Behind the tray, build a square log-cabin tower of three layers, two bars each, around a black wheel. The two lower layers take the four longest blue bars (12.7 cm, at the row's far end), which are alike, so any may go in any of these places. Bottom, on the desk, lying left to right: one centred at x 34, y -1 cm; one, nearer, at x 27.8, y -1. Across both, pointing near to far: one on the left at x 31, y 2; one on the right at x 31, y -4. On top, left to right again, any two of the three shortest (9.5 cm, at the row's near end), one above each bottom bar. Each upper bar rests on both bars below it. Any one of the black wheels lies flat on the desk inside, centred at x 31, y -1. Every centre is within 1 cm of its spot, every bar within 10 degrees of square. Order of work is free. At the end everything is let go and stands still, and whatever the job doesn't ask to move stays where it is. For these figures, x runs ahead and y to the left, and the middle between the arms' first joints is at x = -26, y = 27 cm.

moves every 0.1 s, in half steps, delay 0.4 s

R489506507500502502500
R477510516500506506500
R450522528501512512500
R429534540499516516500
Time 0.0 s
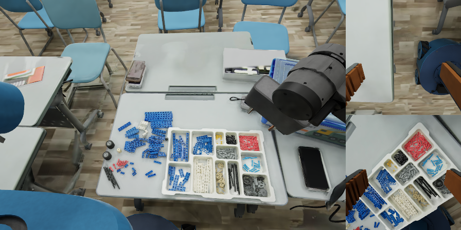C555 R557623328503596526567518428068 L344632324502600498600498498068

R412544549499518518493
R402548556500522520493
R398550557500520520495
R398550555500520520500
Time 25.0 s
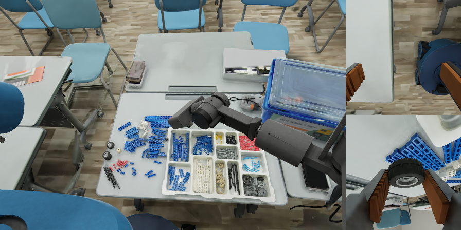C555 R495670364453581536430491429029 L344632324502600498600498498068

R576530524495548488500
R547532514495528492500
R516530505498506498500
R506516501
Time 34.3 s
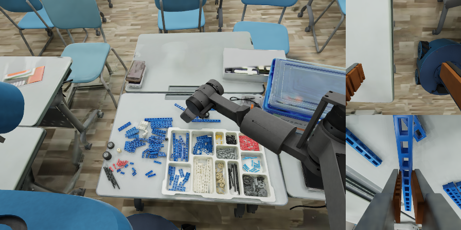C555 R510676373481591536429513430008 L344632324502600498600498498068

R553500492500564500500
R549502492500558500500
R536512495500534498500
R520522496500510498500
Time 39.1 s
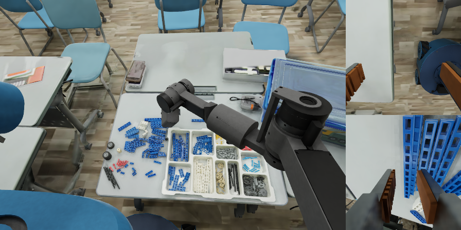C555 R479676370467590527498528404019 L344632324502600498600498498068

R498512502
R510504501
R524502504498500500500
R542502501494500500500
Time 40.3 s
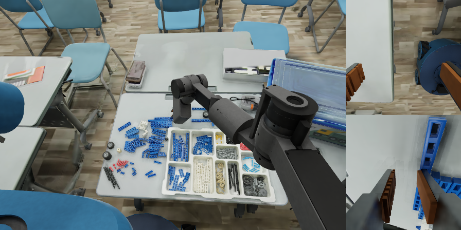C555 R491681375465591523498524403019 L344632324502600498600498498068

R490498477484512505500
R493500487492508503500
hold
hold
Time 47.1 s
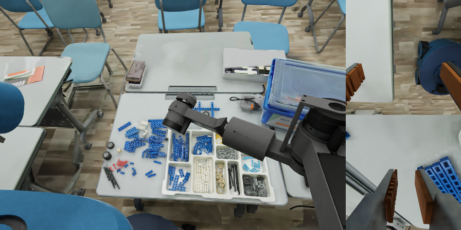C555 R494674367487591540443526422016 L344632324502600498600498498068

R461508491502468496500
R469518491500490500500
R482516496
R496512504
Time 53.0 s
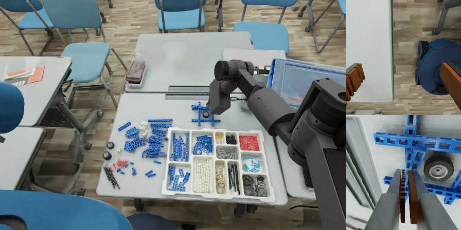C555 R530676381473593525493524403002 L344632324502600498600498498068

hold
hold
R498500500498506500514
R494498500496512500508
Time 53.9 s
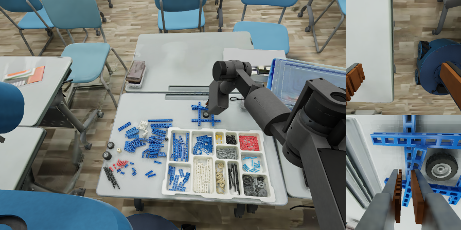C555 R529677381474593525485522403010 L344632324502600498600498498068

hold
hold
hold
R496510498
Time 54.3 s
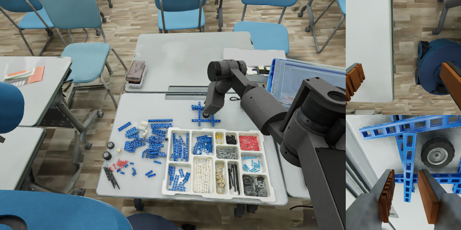C555 R527676381476594524474517405020 L344632324502600498600498498068

R492520497
R494518497
R500512498
R500508500500500500495
R500502502500500500495
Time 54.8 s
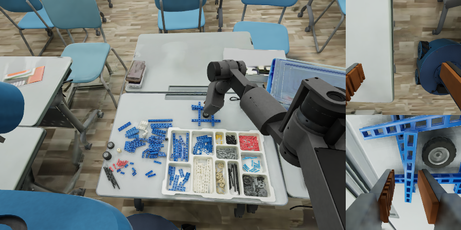C555 R526677381476594524474517405020 L344632324502600498600498498068

R500500500500500500493
R498500500500500500493
R500502500500500500495
R500500500500500500495
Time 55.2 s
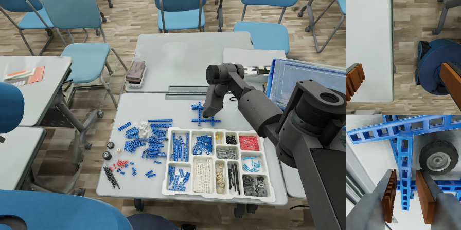C555 R526680380476594524473517405017 L344632324502600498600498498068

R500500500500500500495
R500500500500500500495
R502488502500496500495
R504478502502494498506
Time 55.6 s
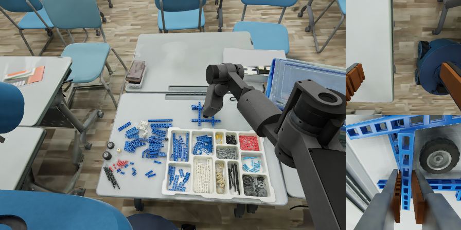C555 R526680380476594524473517405008 L344632324502600498600498498068

R510482503506484498500
R520490504510472499500
R522500504508480499500
R518508502506488500500
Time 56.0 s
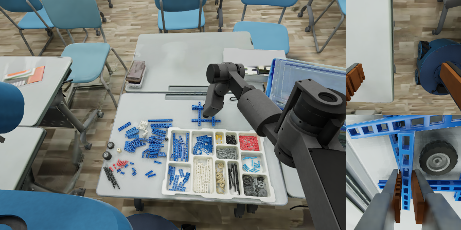C555 R526679380476594524475517405008 L344632324502600498600498498068

R508506499502494500500
hold
hold
hold
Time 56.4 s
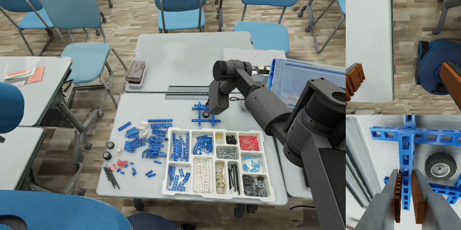C555 R530677381473593526491524403008 L344632324502600498600498498068

hold
R502504500
R502510500
R500512500
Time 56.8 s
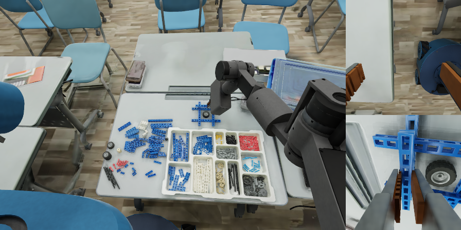C555 R531677381473593525491524403008 L344632324502600498600498498068

R498508500
R498502500500500500514
R500500500500498500508
hold
hold
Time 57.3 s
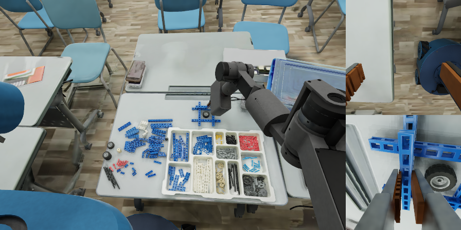C555 R531679381473593525491524403008 L344632324502600498600498498068

hold
hold
R496488498
R492474499
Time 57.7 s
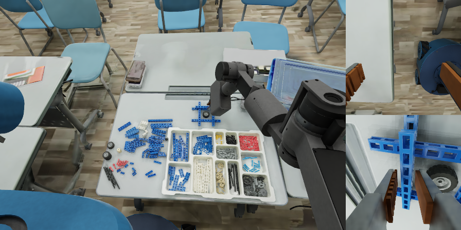C555 R531679381473593525492524403016 L344632324502600498600498498068

R457476486
R427480472
R407488464502496498500
R394494459502494498500
R388496455500494500500
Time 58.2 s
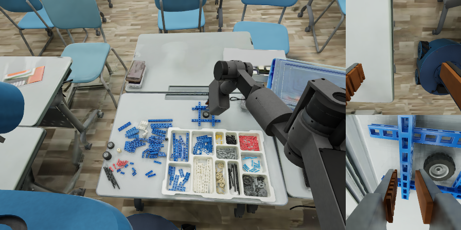C555 R527676380472593525492523403016 L344632324502600498600498498068

R386496457500494500500
R390496459500494500505
R394496461500494500505
R425506470
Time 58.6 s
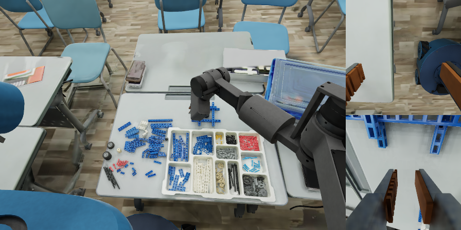C555 R507674372472593525494524403016 L344632324502600498600498498068

R452518476
R479518490
R496514502
R498506504
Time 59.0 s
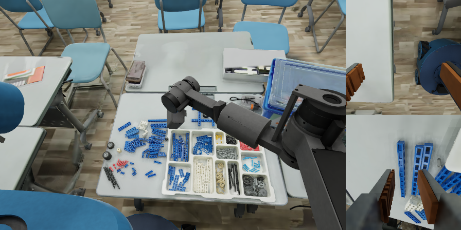C555 R484673364471593523497524403020 L344632324502600498600498498068

R498500500
hold
hold
hold
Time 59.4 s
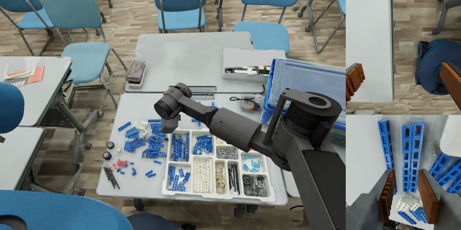C555 R480676362471593523497523403020 L344632324502600498600498498068

hold
R499506512
R498512524
R494518525
R494524521500502500500
R495520510
R496512500
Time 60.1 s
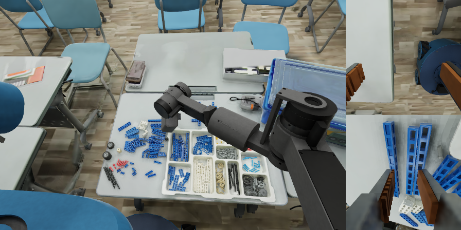C555 R480677364472593524498524403020 L344632324502600498600498498068

R510506501
R522502504
R538502503498500500500
R550500502496500500500
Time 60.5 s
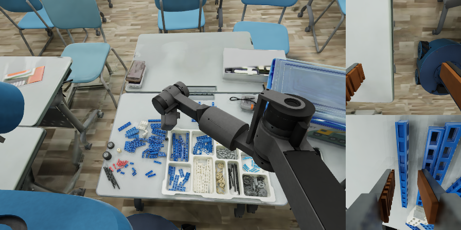C555 R479681368472593524497524403020 L344632324502600498600498498068

R554502502
R554502502496502500500
R544500500
R534500501
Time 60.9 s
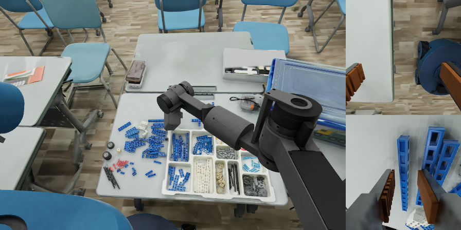C555 R483681368470593523497523403020 L344632324502600498600498498068

R516492495494500499500
R501484490490500499500
R493490485484500501500
R488500477476500502500
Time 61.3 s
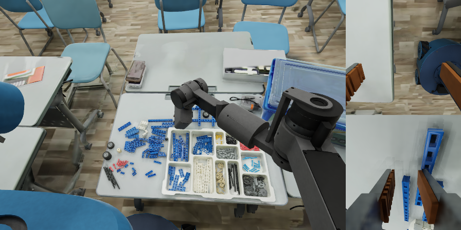C555 R493681368470593521496521402020 L344632324502600498600498498068

R489500485486500501500
R492498495
hold
hold
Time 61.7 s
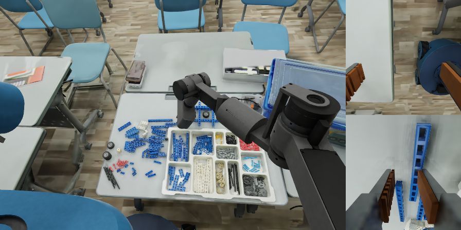C555 R495681365471595511496510401020 L344632324502600498600498498068

hold
hold
R506510500500504500500
R512518499500506500500
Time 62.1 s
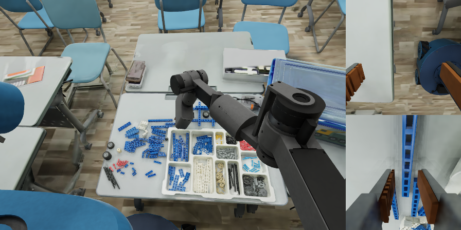C555 R494680364471595507497507400020 L344632324502600498600498498068

R508518499
R502514500
R502506500500500500495
R498502498500500500495
R500500500
hold
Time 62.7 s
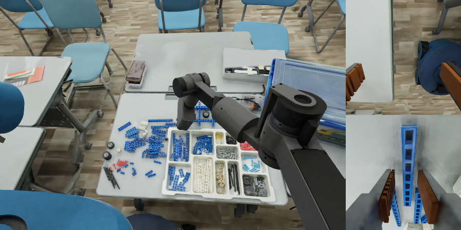C555 R496683364471595508493507400020 L344632324502600498600498498068

hold
hold
R500500500500500500495
R500502500500500500495
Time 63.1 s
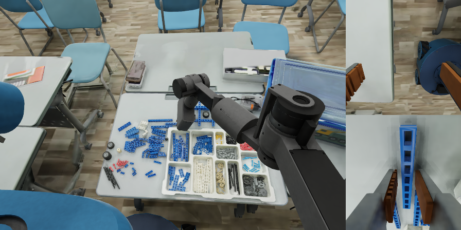C555 R495684364471595508494507400016 L344632324502600498600498498068

R498502500500500500495
R500500500500500500495
R500500498500500500495
R500500500500500500495
R500500500500500500495
R500500500500500500506
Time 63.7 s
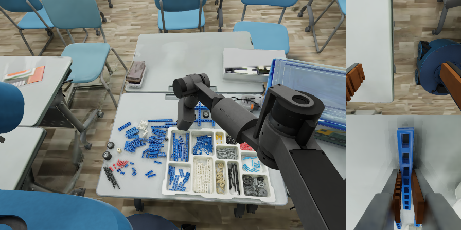C555 R496684364471595508493507400008 L344632324502600498600498498068

hold
R500486500
R500472502
R532462503
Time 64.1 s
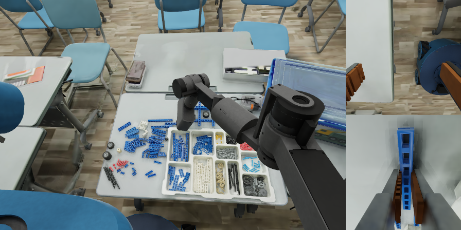C555 R495684364471595508494507400008 L344632324502600498600498498068

R560456503
R589474505500504500500
R613494509
R611500509500504500500
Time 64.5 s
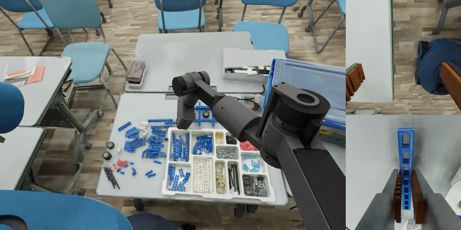C555 R496680364471595508494507400008 L344632324502600498600498498068

R599500506500506500500
R567508505
R536516503
R514510501
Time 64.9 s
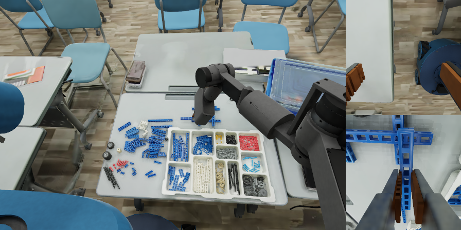C555 R516676365471595509493507401008 L344632324502600498600498498068

hold
hold
hold
R500506500
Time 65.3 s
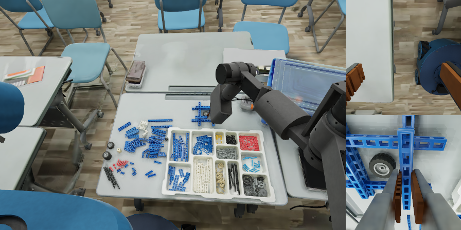C555 R529677366471595510490507401008 L344632324502600498600498498068

R500512500
R500510500
R500508500
R500504500500500500514
R500500500500500500508
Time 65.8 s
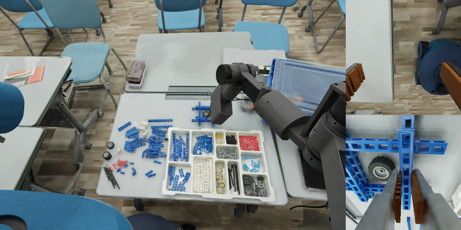C555 R529678366471595510490507401008 L344632324502600498600498498068

hold
hold
hold
hold
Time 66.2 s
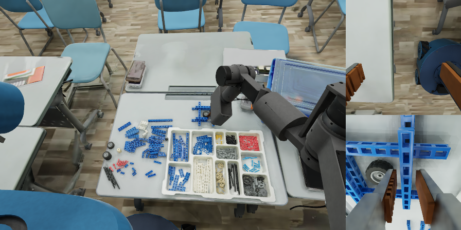C555 R529680366471595510490507401017 L344632324502600498600498498068

R500484498
R502470498
R523446484500500500506
R544428468500500500506
R573428462500500500524
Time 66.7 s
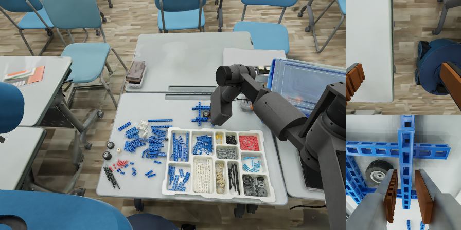C555 R529679366471595509490507401015 L344632324502600498600498498068

R591432458500502500522
R587438459500502500522
R581444461500500500518
R558460475500500500511
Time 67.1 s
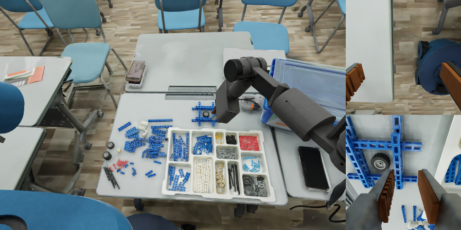C555 R535667361471595509491507401030 L344632324502600498600498498068

R535476485500502500507
R515488493
R504496498
hold
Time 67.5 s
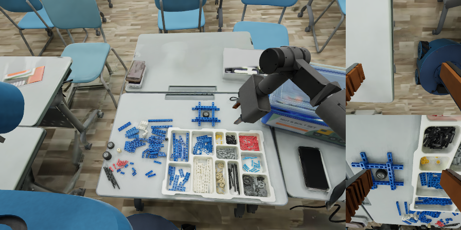C555 R552655353471595509490506401063 L344632324502600498600498498068

hold
hold
hold
hold
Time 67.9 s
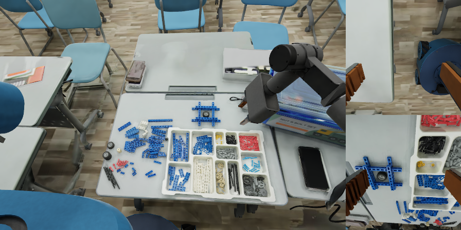C555 R555652351471595509490506401067 L344632324502600498600498498068

hold
hold
hold
hold
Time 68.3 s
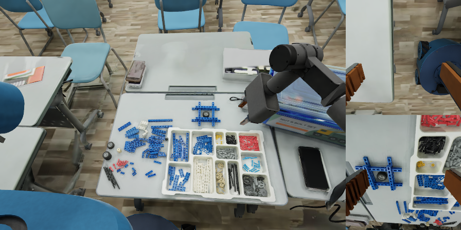C555 R555652351471595509490506401067 L344632324502600498600498498068

hold
hold
hold
hold
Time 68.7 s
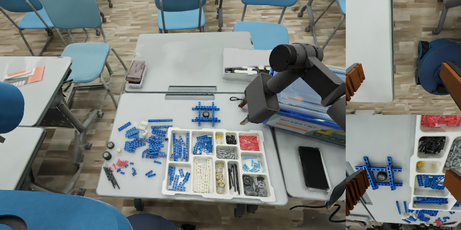C555 R555652351471595509490506401067 L344632324502600498600498498068

done
